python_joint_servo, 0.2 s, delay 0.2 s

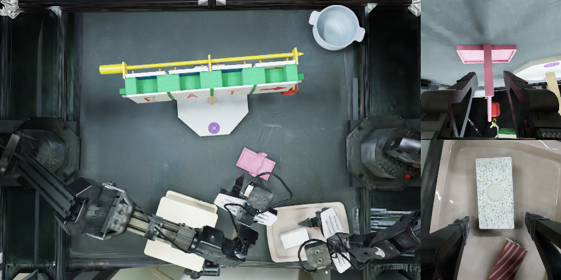R joints 62 -2 57 -66 26 106, -226 -259 25, -15 50 -85, 96 28 0, 58. L joints -22 54 -40 48 82 -99, -69 -104 61, 69 -25 -68, 39 92 5, 34. Camera 4 -9 862, 4 1 -100, 0 -100 -1
right.servo_j([1.082, -0.032, 0.995, -1.159, 0.452, 1.847])
right.gripper.move(0.058)
left.servo_j([-0.380, 0.935, -0.690, 0.843, 1.436, -1.730])
left.gripper.move(0.034)

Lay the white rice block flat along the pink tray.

right.servo_j([1.102, -0.017, 1.000, -1.145, 0.458, 1.848])
right.gripper.move(0.059)
left.servo_j([-0.389, 0.740, -0.493, 0.758, 1.293, -1.501])
